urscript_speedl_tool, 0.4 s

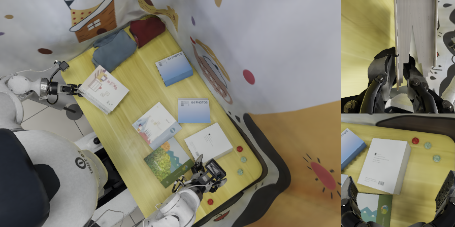R 171 886 -68, 60 59 54, 67 0 -74, 120. L -389 979 264, 91 41 2, 40 -89 -23, 5. Camera 1086, 0 99 16, 100 0 0

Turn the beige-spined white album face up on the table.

speedl(in_tool([0.000, 0.000, 0.000, 0.00, 0.00, 0.00]), a=5) # right
rq_move(0) # right
speedl(in_tool([-0.012, -0.037, 0.010, -0.09, -0.02, -0.54]), a=5) # left
rq_move(255) # left
